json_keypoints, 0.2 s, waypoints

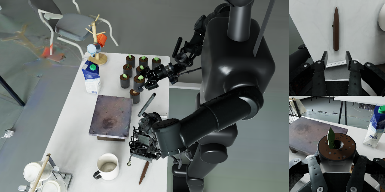R 380 -147 161, 84 38 -37, 42 -91 1, 63. L 289 230 74, 1 -1 -100, 98 -22 1, 43. Camera 240 753 1057, 8 -67 -73, -99 -12 0
{"right": {"points": [278.3, -192.9, 205.9, 362.1, -108.9, 160.4, 397.0, -184.5, 161.5]}, "left": {"points": [287.7, 230.6, 194.4, 319.8, 222.7, 74.8, 258.0, 236.4, 74.1]}}

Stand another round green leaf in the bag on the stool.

{"right": {"points": [242.2, -259.1, 203.2, 346.3, -207.3, 156.2, 356.9, -279.2, 156.6]}, "left": {"points": [286.5, 231.5, 185.1, 318.1, 223.6, 65.3, 256.1, 237.8, 65.0]}}
